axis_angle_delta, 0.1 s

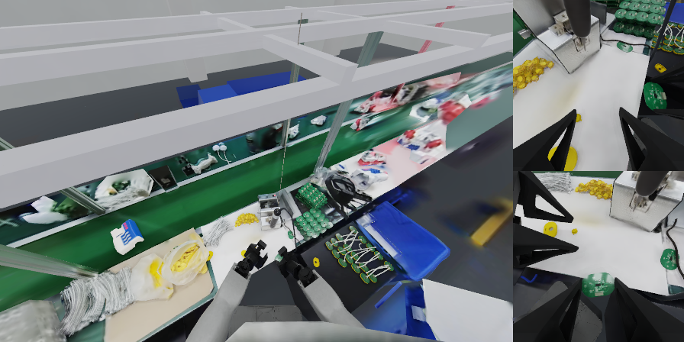R 374 -64 47, 55 46 -70, 62 -79 -4, 51. L 414 36 51, 59 -45 -67, -64 -77 -5, 67. Base. Camera 157 60 1028, 65 0 -76, -1 -100 0

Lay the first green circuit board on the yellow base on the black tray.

right position: -0.9 -2.3 0.5; rotation: 0.02 -0.03 -1.00 3.0; gripper: 4.7
left position: 1.2 -2.7 0.1; rotation: -0.38 -0.50 -0.77 3.0; gripper: 6.8
base: 0.0 0.0 0.0
